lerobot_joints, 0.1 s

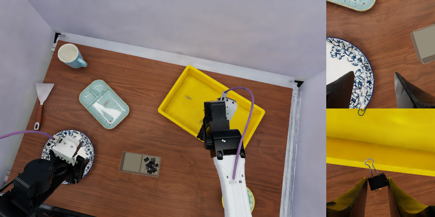R joints 17 124 120 -68 10 26, 447 -188 130, 33 -9 -94, -19 -98 2, 22. L joints -21 64 63 -45 -4 -5, 277 210 205, 66 -18 -73, -25 -97 1, 45. Camera 347 -47 882, 20 5 -98, 21 -98 0
{"right_j1.pos": 16.6, "right_j2.pos": 124.4, "right_j3.pos": 120.4, "right_j4.pos": -68.0, "right_j5.pos": 10.2, "right_j6.pos": 25.7, "right_grip.pos": 25, "left_j1.pos": -20.7, "left_j2.pos": 63.6, "left_j3.pos": 62.7, "left_j4.pos": -45.4, "left_j5.pos": -3.5, "left_j6.pos": -4.9, "left_grip.pos": 51}

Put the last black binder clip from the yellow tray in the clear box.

{"right_j1.pos": 27.6, "right_j2.pos": 117.7, "right_j3.pos": 112.4, "right_j4.pos": -70.0, "right_j5.pos": 11.5, "right_j6.pos": 33.4, "right_grip.pos": 0, "left_j1.pos": -15.8, "left_j2.pos": 62.7, "left_j3.pos": 61.6, "left_j4.pos": -46.3, "left_j5.pos": 0.3, "left_j6.pos": 0.6, "left_grip.pos": 52}
